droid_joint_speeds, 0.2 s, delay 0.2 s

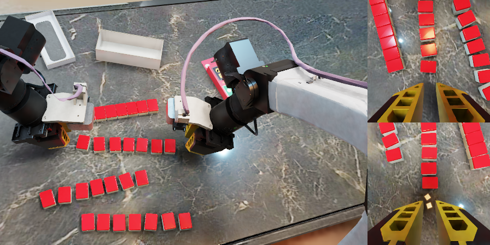R joints 19 104 63 -40 -26 -66, 303 -133 46, 0 46 -89, 100 -6 -3, 17. L joints -21 110 71 -44 27 72, 317 108 50, -5 -46 -88, -100 8 1, 17. Camera 3 15 693, 45 -18 -87, -9 -98 16

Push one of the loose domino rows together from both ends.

[0.00, 0.08, -0.06, 0.12, 0.00, 0.00, 0.82, 0.00, 0.06, -0.08, 0.13, 0.00, 0.00, 0.83]
